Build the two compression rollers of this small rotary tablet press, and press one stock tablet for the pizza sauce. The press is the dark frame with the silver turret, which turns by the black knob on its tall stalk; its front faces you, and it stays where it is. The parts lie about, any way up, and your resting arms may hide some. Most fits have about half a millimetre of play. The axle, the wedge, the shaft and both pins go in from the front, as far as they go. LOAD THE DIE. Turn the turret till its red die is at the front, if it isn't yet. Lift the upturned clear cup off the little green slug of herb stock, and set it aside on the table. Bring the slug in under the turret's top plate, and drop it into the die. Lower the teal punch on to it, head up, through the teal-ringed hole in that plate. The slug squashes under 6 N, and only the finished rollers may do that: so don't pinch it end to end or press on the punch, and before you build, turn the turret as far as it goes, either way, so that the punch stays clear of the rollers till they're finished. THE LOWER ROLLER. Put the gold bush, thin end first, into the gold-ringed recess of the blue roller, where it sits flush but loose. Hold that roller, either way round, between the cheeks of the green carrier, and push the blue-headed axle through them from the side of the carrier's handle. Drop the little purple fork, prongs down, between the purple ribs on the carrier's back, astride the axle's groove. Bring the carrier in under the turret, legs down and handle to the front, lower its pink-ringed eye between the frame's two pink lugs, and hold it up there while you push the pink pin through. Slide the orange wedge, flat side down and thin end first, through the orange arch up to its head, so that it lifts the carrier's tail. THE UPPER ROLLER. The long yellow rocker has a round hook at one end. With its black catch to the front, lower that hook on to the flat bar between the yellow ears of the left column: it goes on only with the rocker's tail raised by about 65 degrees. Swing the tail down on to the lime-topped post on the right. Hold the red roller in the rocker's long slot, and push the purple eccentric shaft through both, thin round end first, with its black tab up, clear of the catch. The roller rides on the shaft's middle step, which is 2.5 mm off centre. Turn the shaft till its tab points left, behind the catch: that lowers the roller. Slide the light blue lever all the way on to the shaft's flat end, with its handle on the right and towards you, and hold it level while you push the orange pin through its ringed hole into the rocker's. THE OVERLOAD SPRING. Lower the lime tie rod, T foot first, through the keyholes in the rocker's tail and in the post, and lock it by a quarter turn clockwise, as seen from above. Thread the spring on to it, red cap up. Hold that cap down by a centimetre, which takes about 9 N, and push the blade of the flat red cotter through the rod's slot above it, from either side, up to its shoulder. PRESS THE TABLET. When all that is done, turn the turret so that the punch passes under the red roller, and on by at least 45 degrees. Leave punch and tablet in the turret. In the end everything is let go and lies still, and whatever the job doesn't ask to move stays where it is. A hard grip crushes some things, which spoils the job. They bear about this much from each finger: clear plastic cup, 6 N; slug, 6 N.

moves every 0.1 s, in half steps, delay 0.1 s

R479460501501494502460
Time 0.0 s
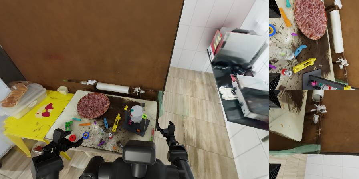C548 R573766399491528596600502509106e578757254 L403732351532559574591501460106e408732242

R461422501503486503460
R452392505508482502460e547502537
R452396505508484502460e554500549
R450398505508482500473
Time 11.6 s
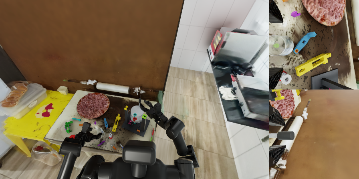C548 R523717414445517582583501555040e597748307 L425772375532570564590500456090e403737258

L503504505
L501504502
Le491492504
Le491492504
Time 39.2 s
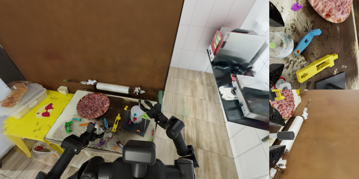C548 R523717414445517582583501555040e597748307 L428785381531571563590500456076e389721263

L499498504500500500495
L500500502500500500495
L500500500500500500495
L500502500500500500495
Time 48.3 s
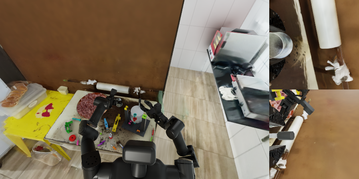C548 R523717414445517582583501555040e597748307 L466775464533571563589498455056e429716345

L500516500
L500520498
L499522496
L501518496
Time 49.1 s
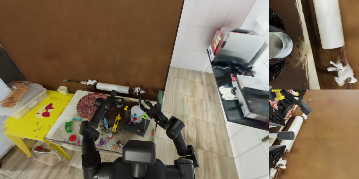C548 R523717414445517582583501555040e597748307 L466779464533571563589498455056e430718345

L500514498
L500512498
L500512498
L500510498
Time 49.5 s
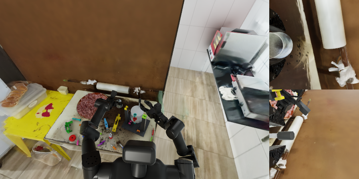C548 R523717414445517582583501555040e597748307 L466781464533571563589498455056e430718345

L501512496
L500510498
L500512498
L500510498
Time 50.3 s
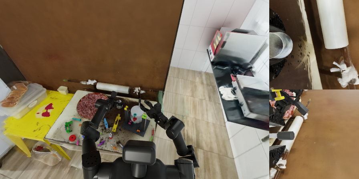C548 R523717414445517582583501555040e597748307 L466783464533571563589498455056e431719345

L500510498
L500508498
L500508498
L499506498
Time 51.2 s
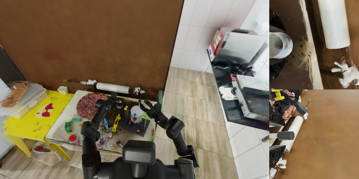C548 R523717414445517582583501555040e597748307 L466784464533571563589498455056e432719345

hold
hold
L500500500500500500526
L500500500500500500526
L500500500500500500520
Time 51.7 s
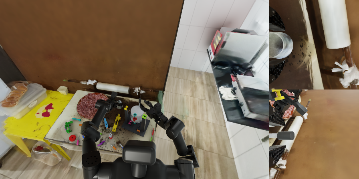C548 R523717414445517582583501555040e597748307 L466785464533571563589498455068e432719345

L500500500500500500507
hold
hold
hold
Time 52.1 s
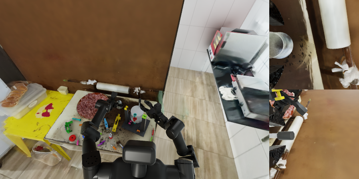C548 R523717414445517582583501555040e597748307 L466785464533571563589498455082e431719345

hold
L499488496
L496476493
L494470492
L496474491
L496476489
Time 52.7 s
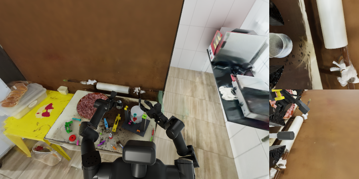C548 R523717414445517582583501555040e597748307 L465780462533571563589498455082e428719344

L494476488
L493474488
L493474486
L493474488
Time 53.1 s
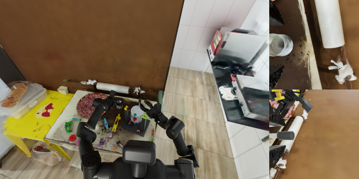C548 R523717414445517582583501555040e597748307 L464775460533571562589498455082e424719342

L493474488502500499500
L496480491
L495494487500502498495
L493500484500502498495
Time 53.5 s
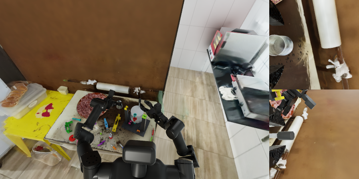C548 R523717414445517582583501555040e597748307 L463771458534570563589498455081e420719340

L490502483502502499495
L493500484502502499495
L493502486502502499495
L494500488502502499495
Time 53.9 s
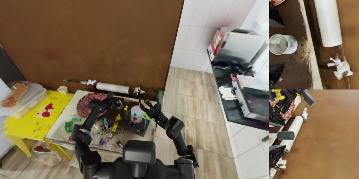C548 R523717414445517582583501555040e597748307 L461771454535569563588498453075e417720337

L494502488500502498495
L496500491500502498495
L496500491502500499495
L498500491502500499495
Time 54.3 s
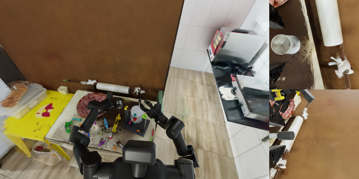C548 R523717414445517582583501555040e597748307 L460772452537568564588497452069e414721335

L497500493
L497498495
L497498495
L497500493500502500500
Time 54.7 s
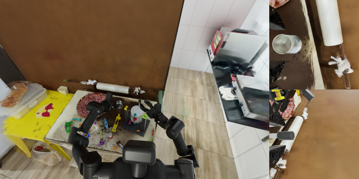C548 R523717414445517582583501555040e597748307 L460772451537567564588497452065e413722333

L497500495
L497500495
L499502494502500499500
L499502496
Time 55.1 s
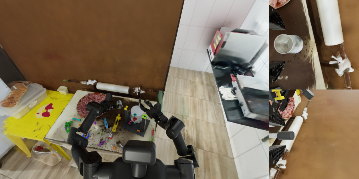C548 R523717414445517582583501555040e597748307 L459772450538567564587497451065e412722332

L497502495
L497498495
L497498495500502498500
L497500495
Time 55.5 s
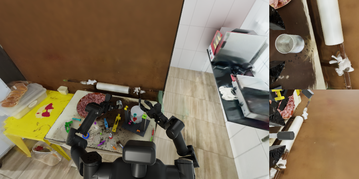C548 R523717414445517582583501555040e597748307 L459772449538566564587497451065e411723331

L497500497
hold
hold
hold
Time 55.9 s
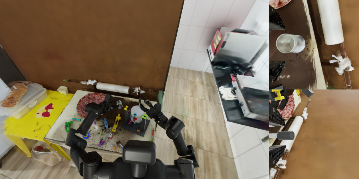C548 R523717414445517582583501555040e597748307 L458772448539566564587497450065e410723330

hold
L497502497e496502493
L486514489503500497500e486508480
L470528479506500493500e472516461
L455544463506500491500e462518444
L448548449506502491500e454514432
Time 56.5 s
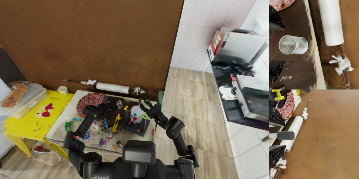C548 R523717414445517582583501555040e597748307 L454775446542562566587495450065e406724325

L443548436508504492500e449508420
L443542427510504492500e448500416
L448534416510508494500e448488414
L457522410510512494500e451476419
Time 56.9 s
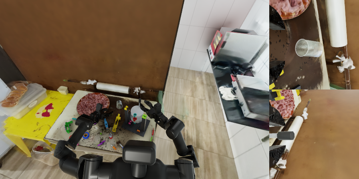C548 R523717414445517582583501555040e597748307 L443782433548554569584494447065e396725309

L467512410509512496500e455468428
L479506413509514498500e461462438
L492498420507516497500e468460452
L497496432505514497500e476462464
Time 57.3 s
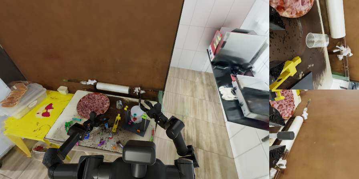C548 R523717414445517582583501555040e597748307 L438782416556547568579496438065e387719296

L504494448505512497500e483470476
L506498466502508499500e491482488
L501502486e497494495
hold
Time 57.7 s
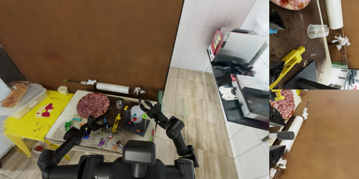C548 R523717414445517582583501555040e597748307 L438781408562544565574496433065e384713291

hold
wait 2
L499502498e500500498
L494506488503502497500e499502494
L485512476504504491500e501506488
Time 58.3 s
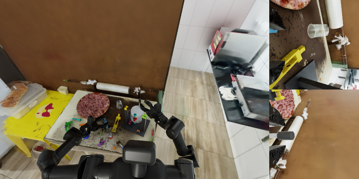C548 R523717414445517582583501555040e597748307 L438781407562543565574496432065e384713291

L474522461505504489500e502508484
L467528447507506489500e501508478
L464528434506508491500e502508476
L458530425508508494500e500508471
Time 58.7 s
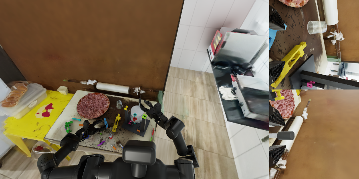C548 R523717414445517582583501555040e597748307 L434783399569534564569495428065e384715287

L457524420510508494500e502508474
L459522421509508498500e502506476
L466520424506508499500e501504478
L473514440506506501500e502502482
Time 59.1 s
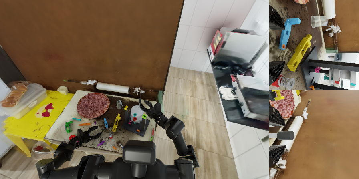C548 R523717414445517582583501555040e597748307 L426786383574527561564498423065e384716282

L482510463e500502490
L493506484e501502496
L499500496
hold
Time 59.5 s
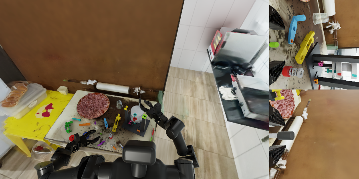C548 R523717414445517582583501555040e597748307 L423788377575526560563500422065e384716280

hold
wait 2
L501502502500502498495
L501506504500502498495
L501506506500500500495
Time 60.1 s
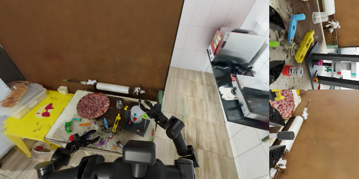C548 R523717414445517582583501555040e597748307 L424788377576526560562499421063e384716280

L503506505500500502495
L503506505500500500495
L503504505500500500495
L501506502500498500495
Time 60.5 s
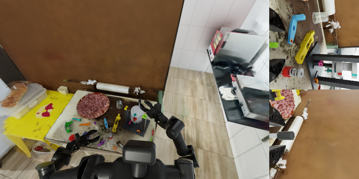C548 R523717414445517582583501555040e597748307 L424789377576526560562500421057e385718280

L501506502500500500495
L503506503500500500495
L503506505500500500495
L503506503500500500495
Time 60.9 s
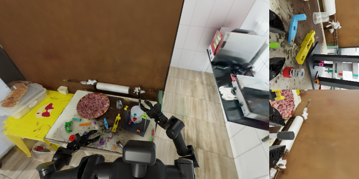C548 R523717414445517582583501555040e597748307 L424790378576526560562500422051e386719280

L503506503500500500495
L501506504500500500495
L501506504500500500495
L501504502500500500495
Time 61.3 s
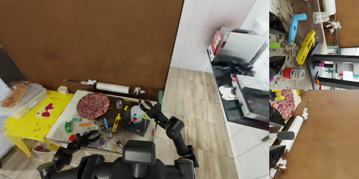C548 R523717414445517582583501555040e597748307 L425790379576525560562500422045e386721280

hold
hold
hold
hold
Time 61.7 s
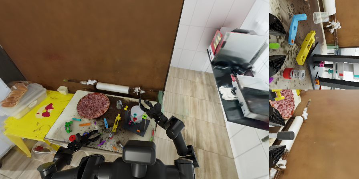C548 R523717414445517582583501555040e597748307 L425791379576525560562500422041e387721280

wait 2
L502504500
L503508503
L505508505
L505506505
L505504505
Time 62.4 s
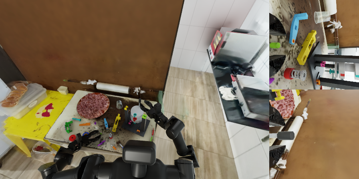C548 R523717414445517582583501555040e597748307 L426792379576525560562500421041e387723281

L503504503
L503502503
L501504502
L501504502
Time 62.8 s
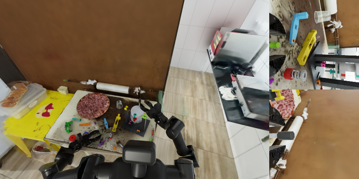C548 R523717414445517582583501555040e597748307 L427793380576525560562500421041e388724281

L503504503
L503504503
L503504505
L503504505
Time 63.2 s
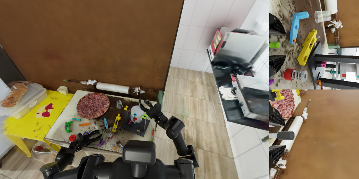C548 R523717414445517582583501555040e597748307 L427794380576525560562500421041e389725281

L503502503
L501504502
L501504502
L503504503
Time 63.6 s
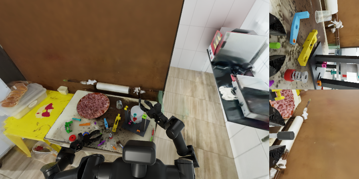C548 R523717414445517582583501555040e597748307 L428795381576525560562500421041e389726281

L501502502500500500495
L500500500500500500495
L500500500500500500495
L500500500500500500495
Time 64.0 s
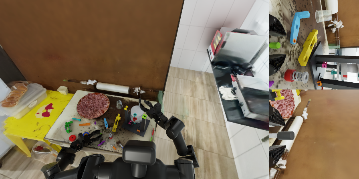C548 R523717414445517582583501555040e597748307 L428795381576525560562500421037e390726282

L500500500500500500495
L500500500500500500495
L500500500500500500495
L500500500500500500495
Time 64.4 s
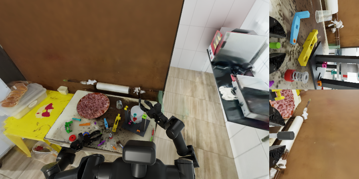C548 R523717414445517582583501555040e597748307 L428795381576525560562500421031e390726282

L500500500500500500495
L500500500500500500495
L500500500500500500495
L500500500500500500495
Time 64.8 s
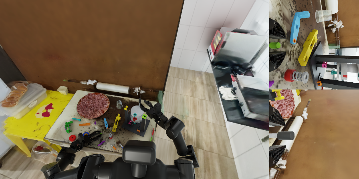C548 R523717414445517582583501555040e597748307 L428795381576525560562500421025e390726282

L500500500500500500495
L500500500500500500495
L500500500500500500495
hold
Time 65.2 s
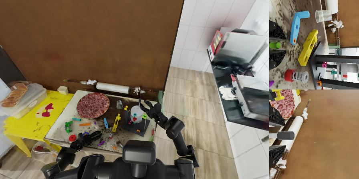C548 R523717414445517582583501555040e597748307 L428795381576525560562500421019e390726282

hold
hold
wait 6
L500500500500500500495
L500500500500500500495
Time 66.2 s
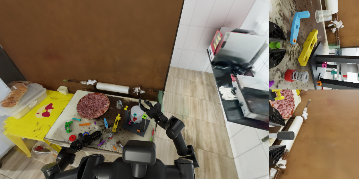C548 R523717414445517582583501555040e597748307 L428795381576525560562500421016e390726282

hold
hold
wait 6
L500488500
L500476500
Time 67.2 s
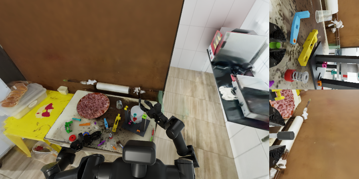C548 R523717414445517582583501555040e597748307 L428795381576525560562500421014e389726282

L500468500
L500474498
L500474498
L500472498
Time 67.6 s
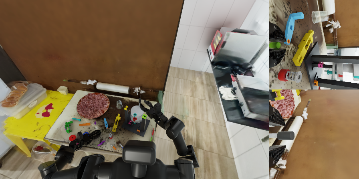C548 R523717414445517582583501555040e597748307 L428789381576525560562500421014e386720281

L500470498
L503474497
L503486497
L502494499
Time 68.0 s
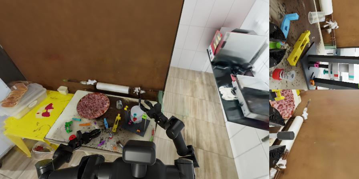C548 R523717414445517582583501555040e597748307 L428784381576526560562500421014e384715282

hold
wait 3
R503502488 L510494502498498500500
R507504477499498504500 L521492505499498498500
R511508472 L528490502497500497500
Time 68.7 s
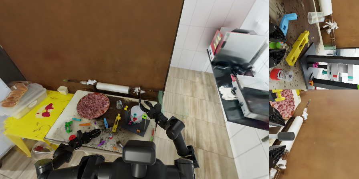C548 R523717413445517582583501556040e598748305 L429783382575526560563499422014e383713282

R513508472499500504500 L528492502
R509506471499498506500 L530492503499500498500
R509508471 L530492503497500495500
R511508472499500504500 L528492504
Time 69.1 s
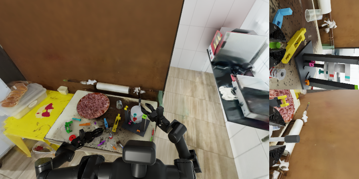C548 R525718407443516581582504557040e599750299 L435781383576525561563497423014e382711283

R507506477 L521492505
R507506479499500504500 L521490505499500498500
R508506475499498506500 L526490504
R509508471 L529490507499500498500
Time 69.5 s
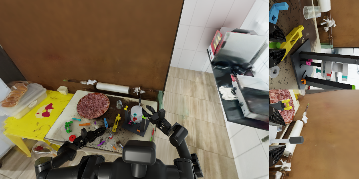C548 R526720402443515581582507557040e601751293 L439780384576524561563495423014e382711283

R513508472499500504500 L530490505499502498500
R509508471499498506500 L529488507499500498500
R509510471 L527488506499500498500
R511508472499500504500 L530488505499502498500
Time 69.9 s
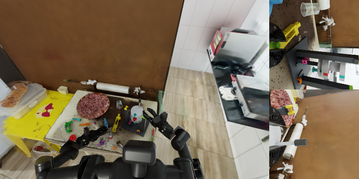C548 R528721397441513580581510558040e602752285 L445778385576524560563492423014e382710284

R507506477 L521492505499500498500
R507510479499498504500 L521490505
R507510477499498506500 L525490506499500498500
R510514474 L529488507
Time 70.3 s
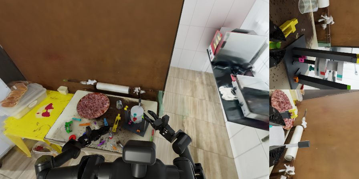C548 R529722392440512579580512559040e603752278 L450776386576524560563491423014e382710284

R510514474499500504500 L529488507
R508514473499498504500 L530488505499502498500
R510516474499498504500 L530488505
R510514474499500504500 L529488507
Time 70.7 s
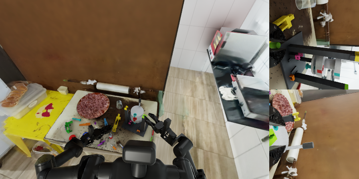C548 R531724387439510578579515560040e604751269 L455774387577523559563489423014e382710285

R507512479 L523490505
R505514481499500504500 L521490505499500498500
R505518481501498506500e510484457 L525490506
R505524479e510482455 L529488507
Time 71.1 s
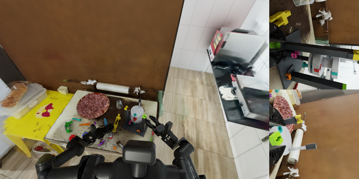C548 R532726383438508578578517560040e604749261 L460772388577523559563488423014e382711285

R505528477497498503500 L529486507
R503524476 L529488507500502500500
R507526479499498504500 L530488505
R505524477499498506500 L529486507500502498500
